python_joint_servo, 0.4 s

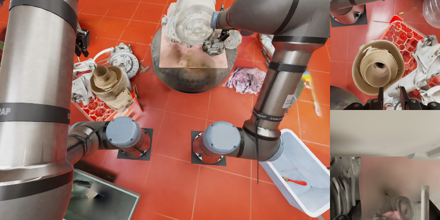R joints -94 -130 -88 -34 110 -95, 752 -272 41, 32 33 -89, 94 0 34, 87. L joints 96 -122 108 -75 -90 -170, 239 335 357, 0 0 -100, 9 100 0, 26. Camera -144 -6 737, 41 6 -91, 7 -100 -4
right.servo_j([-1.636, -2.271, -1.533, -0.591, 1.925, -1.650])
right.gripper.move(0.087)
left.servo_j([1.670, -2.132, 1.877, -1.316, -1.576, -2.963])
left.gripper.move(0.026)

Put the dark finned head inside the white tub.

right.servo_j([-1.664, -2.208, -1.482, -0.773, 1.942, -1.677])
right.gripper.move(0.088)
